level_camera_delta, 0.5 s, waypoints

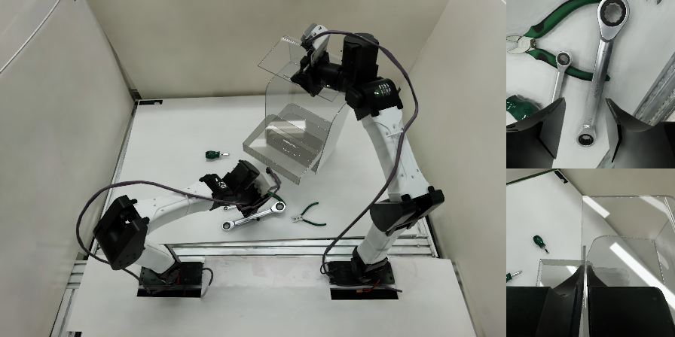R 97 509 599, -73 25 63, 61 -19 77, 3. L -28 860 391, 47 83 29, 49 3 -87, 43. Camera 956, -2 85 53, 100 3 0

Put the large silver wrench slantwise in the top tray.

R500500500499499500497 L484511483496513505501
